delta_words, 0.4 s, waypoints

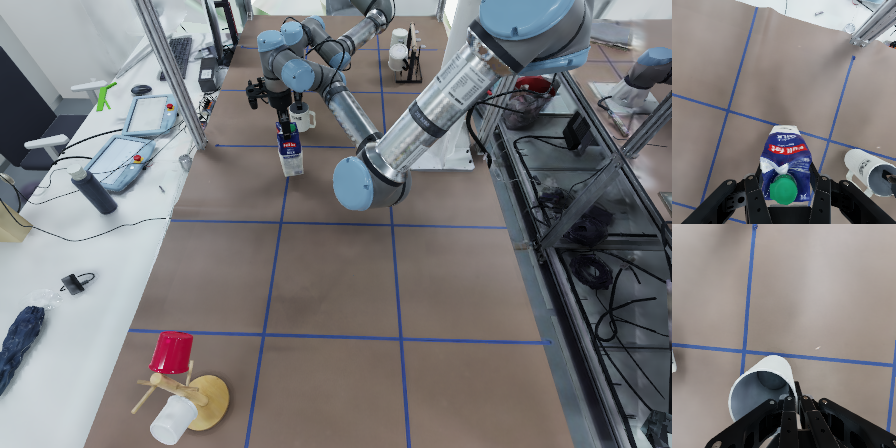R -162 896 1243, 0 100 0, -6 0 100, 5. L -181 785 951, 0 100 0, -24 0 97, 64. Camera 1008, -1 82 58, 100 1 0

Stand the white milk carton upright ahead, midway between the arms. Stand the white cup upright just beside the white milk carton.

R left 27 down 34 near 70 tipaway 0 close 5 L left 18 down 35 away 59 tipaway 0 close 1
